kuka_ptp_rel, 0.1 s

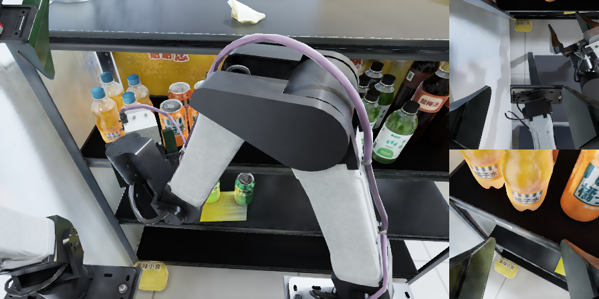R joints 69 118 49 49 43 14, 268 168 345, 88 40 -25, 42 -91 0, 77. L joints 18 70 100 -93 8 16, 190 278 608, 46 0 -89, 1 -100 0, 87. Camera -139 -32 790, 71 4 -71, 6 -100 0

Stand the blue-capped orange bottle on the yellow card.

R: PTP_REL {A1 -0.40, A2 0.47, A3 0.79, A4 -0.10, A5 -0.26, A6 -0.17}
R: GRIP(76.6)
